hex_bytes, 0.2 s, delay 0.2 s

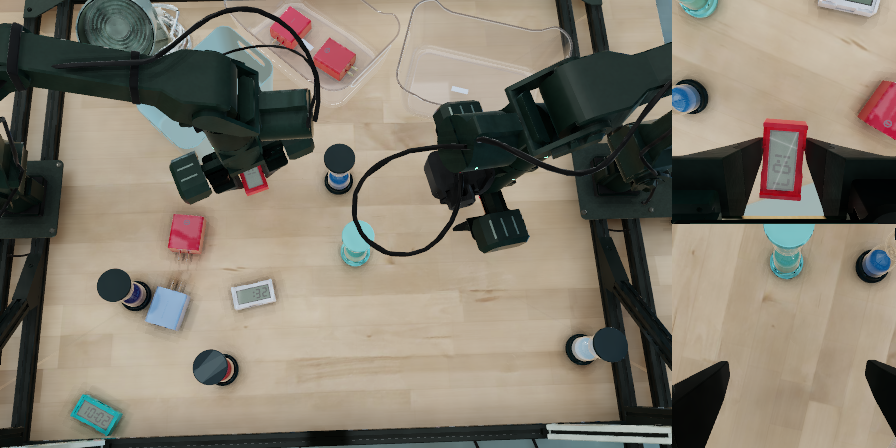R 157 737 246, -33 94 -8, -27 -1 96, 79. L -113 807 297, 6 100 -5, -91 4 -41, 34. Camera 909, 1 96 27, 100 -1 0

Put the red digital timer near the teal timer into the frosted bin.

80080080080080080001854078D7537DA7B8778FFF
